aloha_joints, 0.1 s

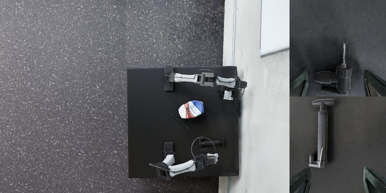R joints 11 67 54 -50 2 5, 277 -265 161, 45 4 -89, 9 -100 0, 70. L joints -6 138 110 -64 25 91, 443 191 19, -8 -42 -90, -99 11 3, 77. Camera -175 213 2014, -1 -3 -100, 100 0 -1
[-0.105, 2.408, 1.922, -1.121, 0.443, 1.585, 0.78, 0.183, 1.175, 0.946, -0.868, 0.038, 0.084, 0.71]

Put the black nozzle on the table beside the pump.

[-0.113, 2.412, 1.901, -1.082, 0.453, 1.580, 0.79, 0.183, 1.175, 0.946, -0.868, 0.038, 0.084, 0.72]
